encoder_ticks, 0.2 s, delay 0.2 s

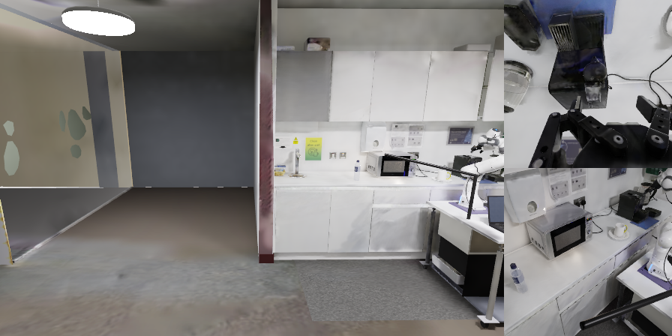R joints 21 -60 -52 -138 -34 131 -12, -297 -397 309, -3 -64 -77, 100 -3 -1, 87. Camera 2028 2629 789, 2 -98 -21, -100 -2 0
2285,1370,1460,474,1656,3536,1910,87

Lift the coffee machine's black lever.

2306,1384,1453,481,1659,3543,1911,88
